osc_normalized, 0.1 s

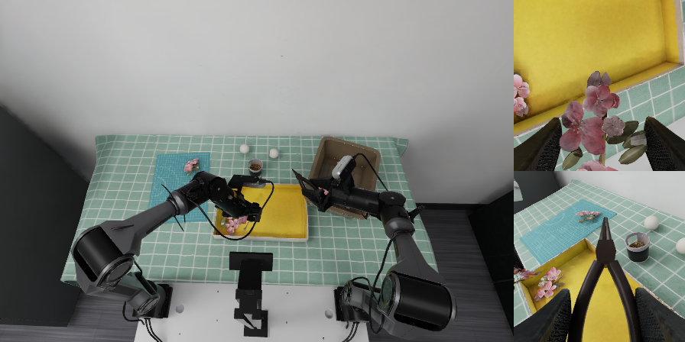R 284 -167 220, 46 78 -43, 78 -58 -22, 46. L 217 15 153, 2 -38 -92, -28 -89 36, 59. Camera -91 -25 926, 52 2 -86, 2 -100 -1

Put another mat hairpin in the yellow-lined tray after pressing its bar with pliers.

[0.000, 0.000, 0.000, 0.000, 0.000, 0.000, 0.41, 0.023, -0.043, -0.077, 0.087, -0.050, -0.023, 0.07]
